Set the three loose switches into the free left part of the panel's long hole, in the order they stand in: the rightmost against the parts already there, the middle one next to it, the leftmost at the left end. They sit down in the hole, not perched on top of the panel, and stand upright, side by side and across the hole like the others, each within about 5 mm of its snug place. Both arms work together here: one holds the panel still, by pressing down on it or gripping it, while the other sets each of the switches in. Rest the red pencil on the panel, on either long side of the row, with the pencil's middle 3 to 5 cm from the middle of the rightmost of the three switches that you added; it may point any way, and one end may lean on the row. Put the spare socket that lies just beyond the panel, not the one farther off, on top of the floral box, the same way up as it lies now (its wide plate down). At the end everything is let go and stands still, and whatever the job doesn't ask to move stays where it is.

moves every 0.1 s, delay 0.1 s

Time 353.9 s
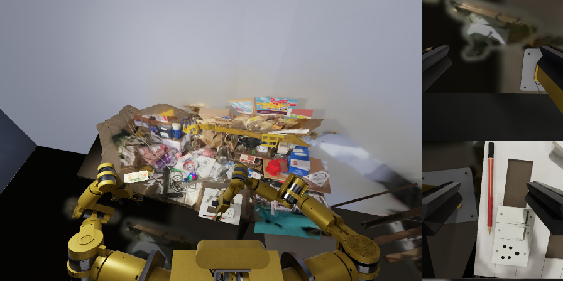C549 R508788360475597502510500600071e594720351 L391774365499600501600501499092e354727338

R517503539499496500500e514493509
R520502544500495501500e516492509
R522501545500496502500e519493510
R523500544500497503500e519492509
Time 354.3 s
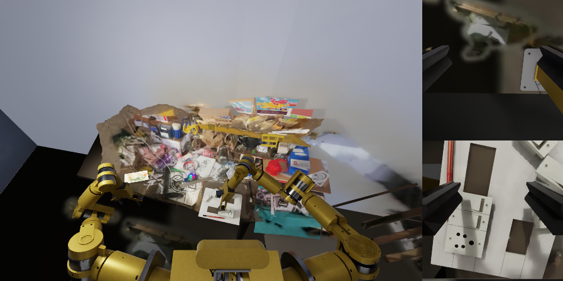C549 R515789376474596499501501600071e600718354 L391774365499600501600501499092e354727338

R523499542500497503500e518492508
R521498537501498502500e514493506
R517498528501499502500e511495505
R510498516e508497503
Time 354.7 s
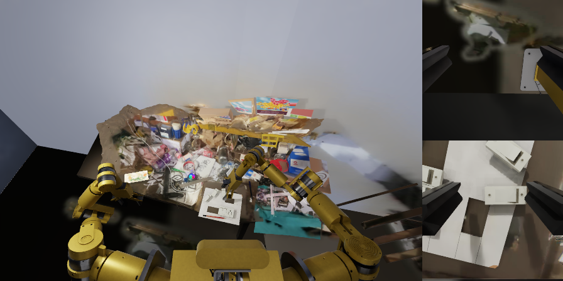C549 R523789392470595499495500600071e606715357 L391774365499600501600501499092e354727338

R504500506e503499501
R501500502
hold
hold
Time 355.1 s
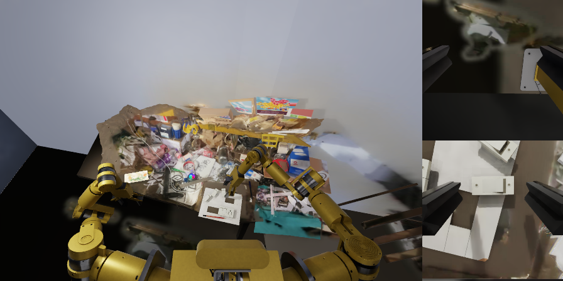C549 R525789395469595499496500600071e608714358 L391774365499600501600501499092e354727338

hold
L502501500500501500500e500500500
L508503501500504498500e502502500
L516506503500507497500e504504500
L525509503500510495500e505505501
L532511504500514494500e507507500
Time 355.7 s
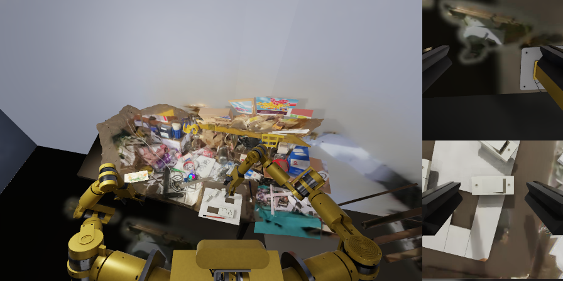C549 R525789395469595499496500600071e608714358 L396775366503600502600497491092e355728338

L537512504501516493500e509508500
L543513504502518492500e509510499
L548515503502520491500e511511499
L552515502503522490500e512512498
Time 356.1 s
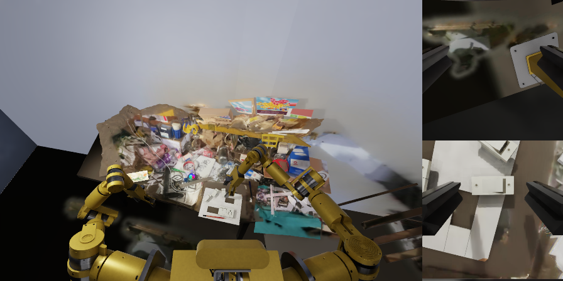C549 R525789395469595499496500600071e608714358 L413780369515599502593486465092e359731339

L554514501504522489500e512513498
L557513501505523489500e513513497
L558512499507523489500e514513497
L558510498508522488500e514514496
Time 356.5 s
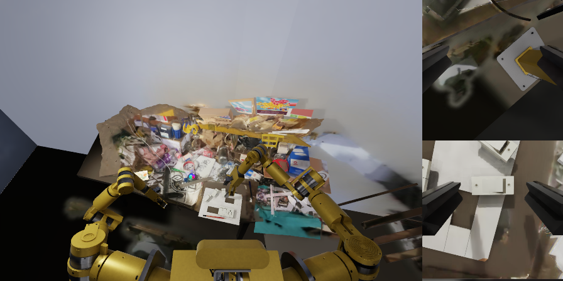C549 R525789395469595499496500600071e608714358 L437785370532595502571477434092e364736338

L557509496509522489500e514514495
L556507496510521489500e514513496
L553505495510520489500e514512495
L549504494510519490500e514512495
